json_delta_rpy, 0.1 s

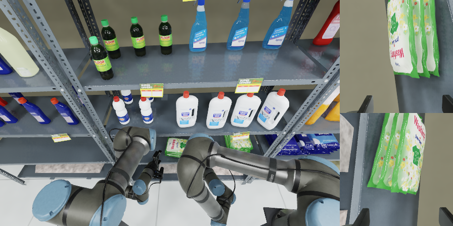R 441 -103 134, 80 28 -53, 51 14 85, 88. L 457 175 126, 88 -28 -38, -37 10 -93, 88. Camera -112 -3 1227, 67 10 -74, 9 -99 -5

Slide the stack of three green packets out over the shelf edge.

{"right": {"position": {"x": 1.0, "y": 0.0, "z": -1.4}, "rotation": {"roll": 0.1, "pitch": -0.3, "yaw": 0.3}}, "left": {"position": {"x": 1.7, "y": -0.3, "z": -1.7}, "rotation": {"roll": -0.1, "pitch": 0.0, "yaw": -0.4}}}
